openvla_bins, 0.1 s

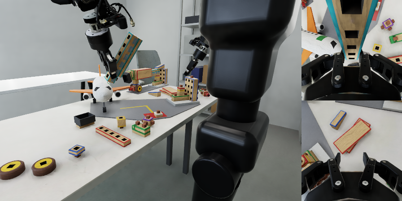R 229 -171 1072, -49 79 37, 39 -18 90, 56. L -148 -102 629, 10 69 72, 52 58 -63, 32. Camera 296, 0 -96 -29

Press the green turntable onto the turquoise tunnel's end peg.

134 129 133 127 134 128 167 133 123 130 134 131 126 0
